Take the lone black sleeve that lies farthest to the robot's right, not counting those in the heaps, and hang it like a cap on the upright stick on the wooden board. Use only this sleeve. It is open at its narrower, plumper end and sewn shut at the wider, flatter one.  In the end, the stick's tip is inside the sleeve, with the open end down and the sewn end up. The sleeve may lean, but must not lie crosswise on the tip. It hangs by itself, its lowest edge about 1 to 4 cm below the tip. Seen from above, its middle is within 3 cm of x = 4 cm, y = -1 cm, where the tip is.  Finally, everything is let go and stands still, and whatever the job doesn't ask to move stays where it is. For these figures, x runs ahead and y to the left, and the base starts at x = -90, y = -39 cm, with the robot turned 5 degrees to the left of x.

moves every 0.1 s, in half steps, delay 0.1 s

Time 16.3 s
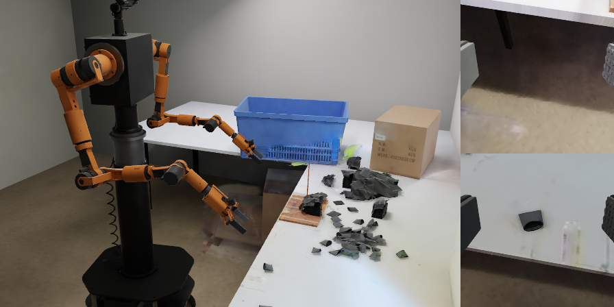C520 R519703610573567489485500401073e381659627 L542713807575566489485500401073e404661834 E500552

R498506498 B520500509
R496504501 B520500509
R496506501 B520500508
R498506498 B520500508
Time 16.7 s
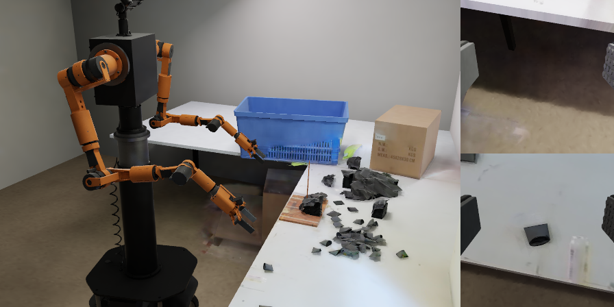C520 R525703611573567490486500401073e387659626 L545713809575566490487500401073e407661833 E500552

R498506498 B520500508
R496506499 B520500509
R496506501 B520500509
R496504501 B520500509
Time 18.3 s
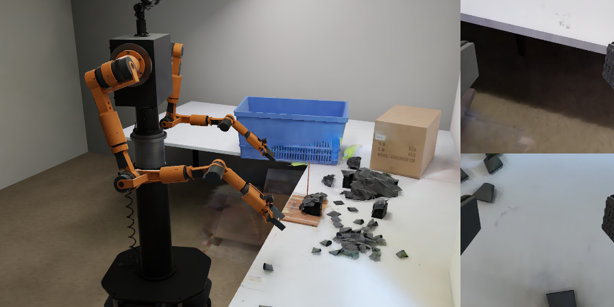C520 R553703617574567495493500400073e415659623 L559713816575566496494500400073e420661831 E500552

R496506498 B520500509
R498506498 B520500509
R498504498 B520500508
R496504498 B520500508
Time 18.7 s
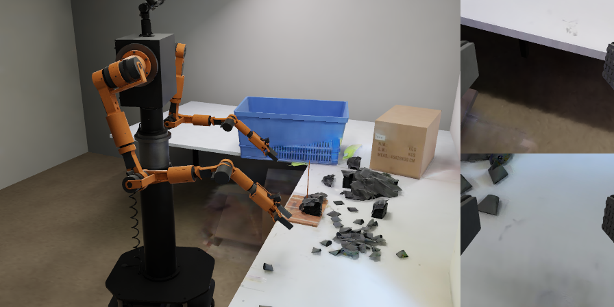C520 R559703619574567496495500400073e421659622 L562713818575566497495500400073e423661830 E500552

R496506500 B520500508
R498506500 B520500509
R498504500 B520500509
R496504498 B520500509
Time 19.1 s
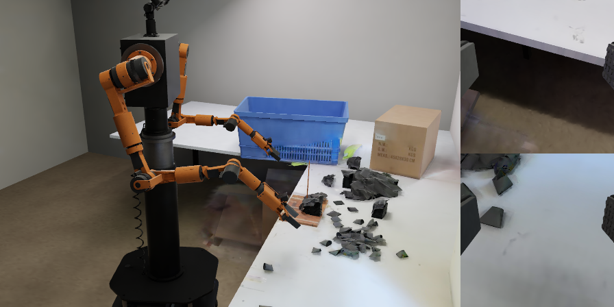C520 R566703621574567497496500400073e428659622 L566713819575566498497500400073e426661830 E500552

R496506498 B520500508
R498506498 B520500508
R498506498 B520500508
R496504500 B520500509
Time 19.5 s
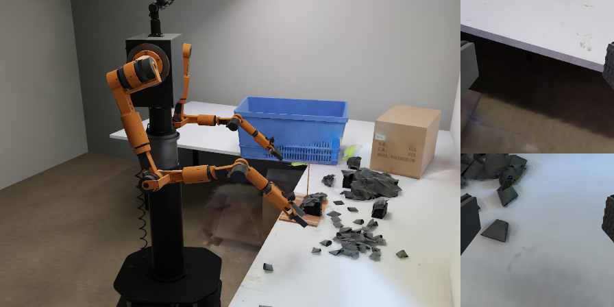C520 R573703623574567498498500400073e434659622 L569713821575566499499500400073e429661829 E500552

R496504500 B520500509
R498506498 B520500509
R498506498 B520500509
R496504498 B520500508
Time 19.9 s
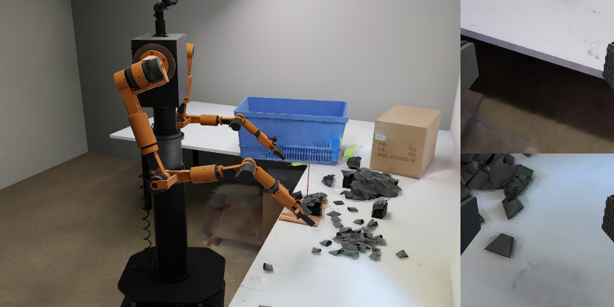C520 R580703625574567500500500400073e441659621 L573713824575566501501500400073e433661829 E500552

R496506500 B520500508
R498506500 B521500509
R498506498 B521500509
R498504498 B521500509
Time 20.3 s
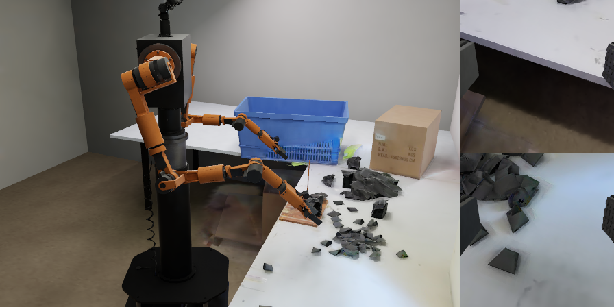C520 R586703627574567501501500400073e448659621 L576713826575566502502500400073e436661829 E500552

R496504500 B520500508
R496504500 B515500506
R496506498 B510500504
R498506498 B506500502
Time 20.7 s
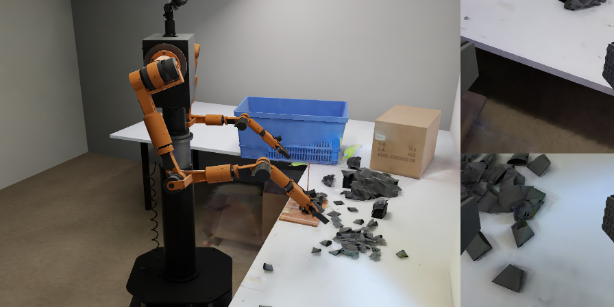C520 R592703630574567502503500400073e454659621 L579713828575566503504500400073e439661829 E500552

R498506500
R496506500
R496504498
R498504498
R486508484500510502500
R474512468502520502500
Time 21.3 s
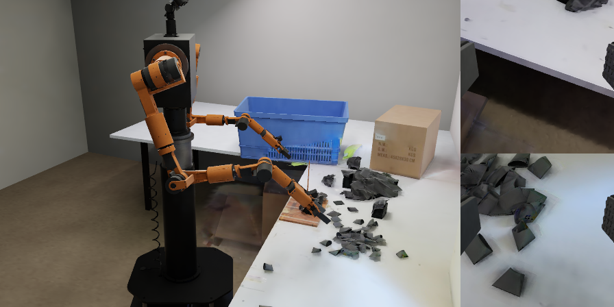C520 R593703629574567501502500400073e455659622 L580713828575566503504500400073e440661829 E500552

R456516448502532502500
R445518434502542504500
R435522423502550506500
R431522415504554504500
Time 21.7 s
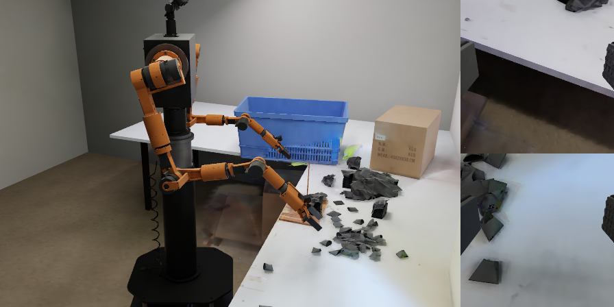C520 R585705617571568483475502403073e449661630 L580713828575566503504500400073e440661829 E500552

R427524415504556504500
R425524413504556506500
R427524415504556506500
R427524413504556504500
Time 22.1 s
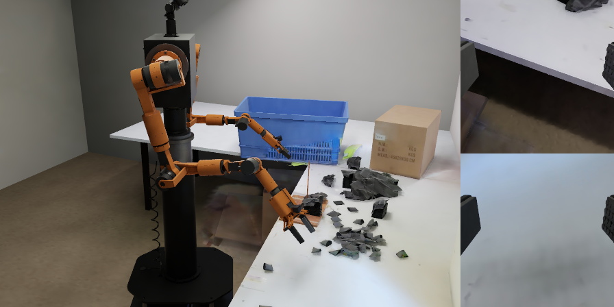C520 R570709598556571459437505422073e447660644 L580713828575566503504500400073e440661829 E500552

R429524415504556504500
R429526415504556506500
R431528417504556506500
R431530415504556506500
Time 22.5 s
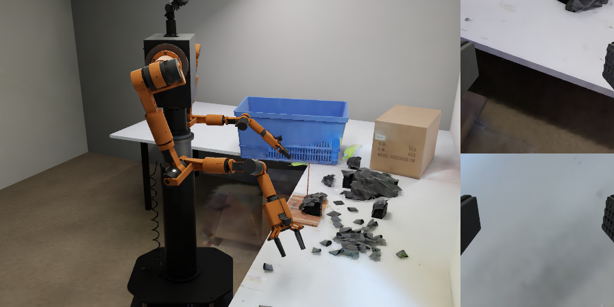C520 R555714579533574442410505456073e454658650 L580713828575566503504500400073e440661829 E500552

R431532415504556504500
R433536417504556504500
R443540426504550506500e558490453
R453538436504544504500
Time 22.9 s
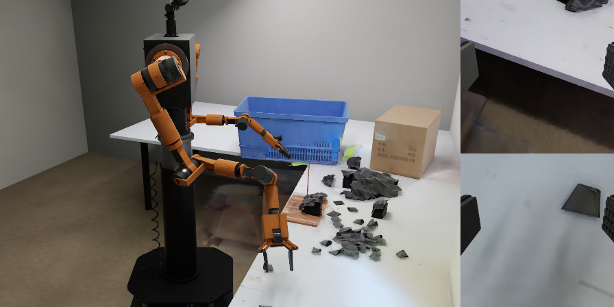C520 R541722563505578437400503496073e466655647 L580713828575566503504500400073e440661829 E500552

R464536450502536504500
R474536464502528504500
R486528478502518502500
R492520486500512502500
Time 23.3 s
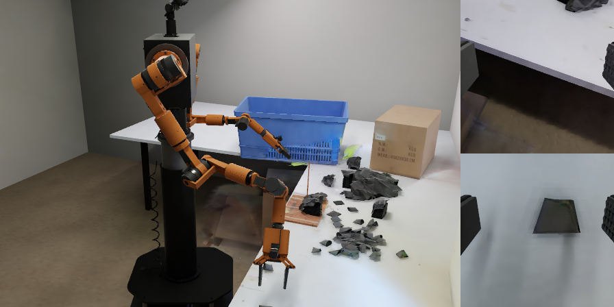C520 R535729553488579440402501521073e476652638 L580713828575566503504500400073e440661829 E500552

R494510494
R496504498
R496502500
R496502500
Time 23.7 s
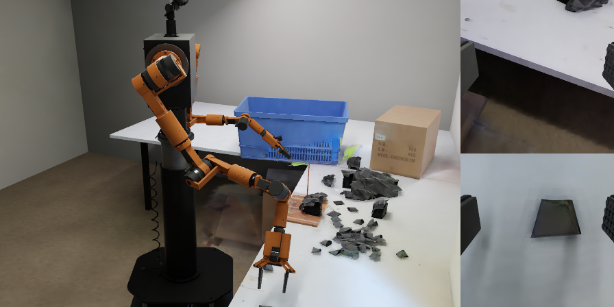C520 R534731552485579440403501525073e478651636 L580713828575566503504500400073e440661829 E500552

R496502500
R496502498
R496504500
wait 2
R490514494
R482526492
R478540492
R478548492
R484542490
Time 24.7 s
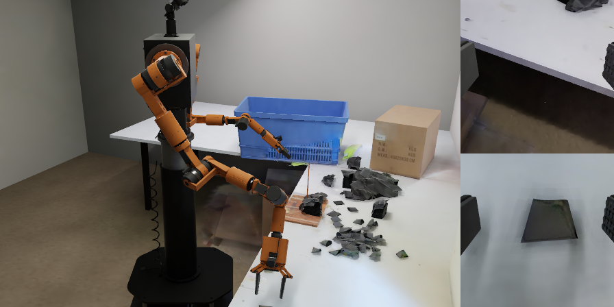C520 R531737551485579440403501525073e477652634 L580713828575566503504500400073e440661829 E500552

R490534492
R494524492
R496516494
R498508496500500500495
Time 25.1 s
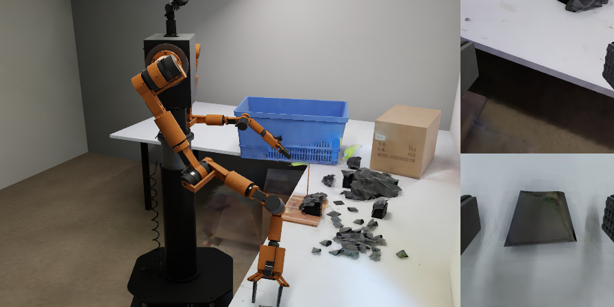C520 R529743550485579440403500525073e476652632 L580713828575566503504500400073e440661829 E500552

R498506498500500500495
R498504500500500500492
R498502500500500500492
R498502498500500500492
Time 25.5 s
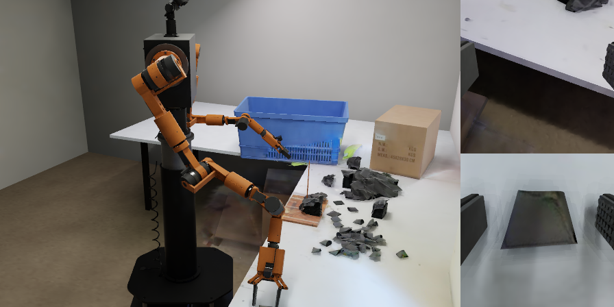C520 R529744549485579440403500525065e476652631 L580713828575566503504500400073e440661829 E500552

R498502500500500500492
R498502500500500500492
R498502500500500500492
R500502500500500500492
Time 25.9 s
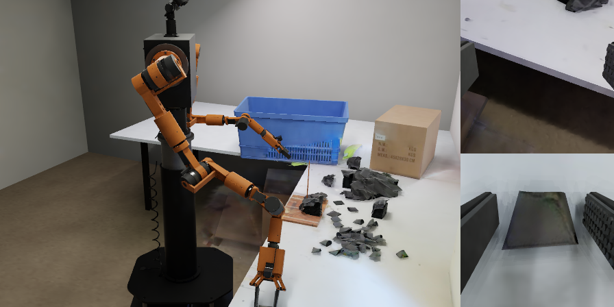C520 R529744549485579440403501525053e476652631 L580713828575566503504500400073e440661829 E500552

R498502500500500500492
R498502500500500500492
R498502500500500500492
R498502500500500502492
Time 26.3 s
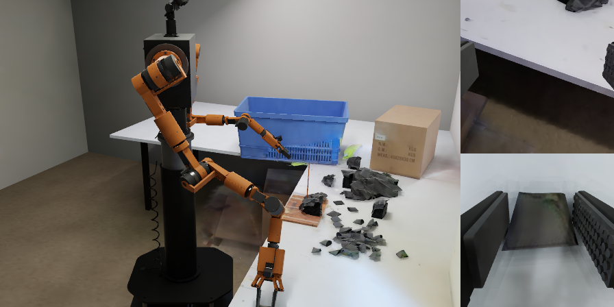C520 R529744549485579440403501525041e476652631 L580713828575566503504500400073e440661829 E500552

R498502500500500502495
R500500500500500500492
R500500500500500500495
R498502500500500500495
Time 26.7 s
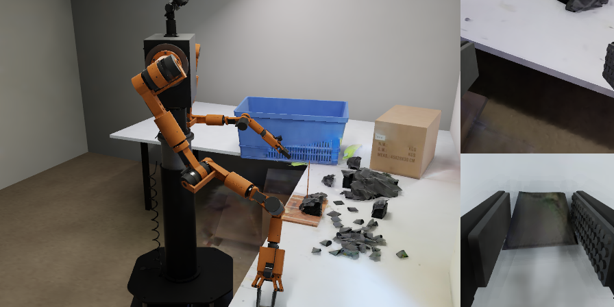C520 R529744549485579440403500525039e476652631 L580713828575566503504500400073e440661829 E500552

R498502500500500500506
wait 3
R500480504504502496500
R502456508510502494500
R508434532516506490500
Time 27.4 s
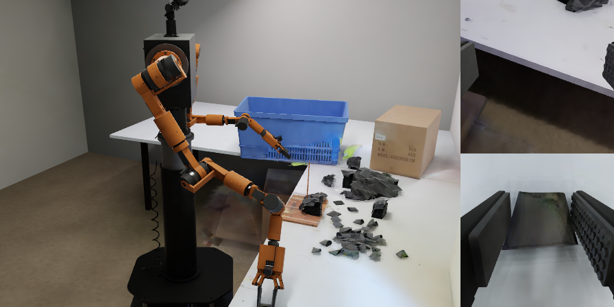C520 R530740549486580442403502525039e476653633 L580713828575566503504500400073e440661829 E500552

R516418552520510486500
R525412578524510484500
R529412596528510482500
R535420608528510482500
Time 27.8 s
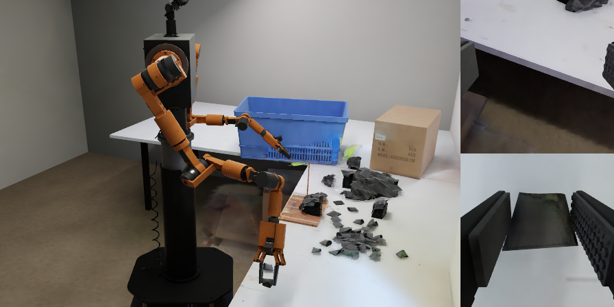C520 R532723561491589456405506532039e476652642 L580713828575566503504500400073e440661829 E500552

R537426612528510482500
R539432618528510482500
R539434618526510482500e518484538
R541440620528510482500e514486534
